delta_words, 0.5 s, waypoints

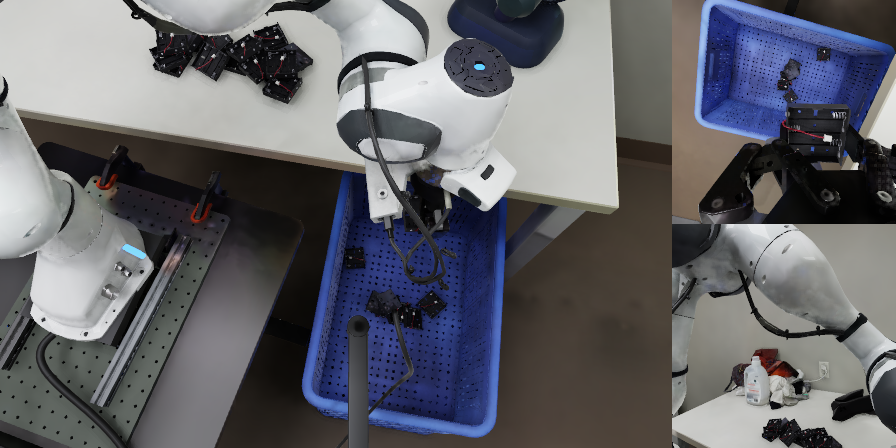R 138 718 321, 0 100 0, -7 0 100, 58. Camera 831, 0 92 39, 100 0 0

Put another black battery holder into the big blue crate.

R up 2 tipaway 0 open 20
